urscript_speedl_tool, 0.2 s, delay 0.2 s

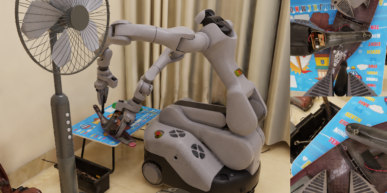R -167 853 1672, -48 88 -3, -7 0 100, 39. L -262 684 1770, -10 96 24, -53 15 -83, 24. Camera 875, 0 34 94, 100 0 0

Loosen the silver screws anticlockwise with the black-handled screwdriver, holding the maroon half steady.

speedl(in_tool([0.000, 0.000, 0.000, 0.00, 0.00, 0.00]), a=5) # right
rq_move(171) # right
speedl(in_tool([0.001, -0.001, 0.010, 0.00, 0.00, 0.00]), a=5) # left
rq_move(255) # left
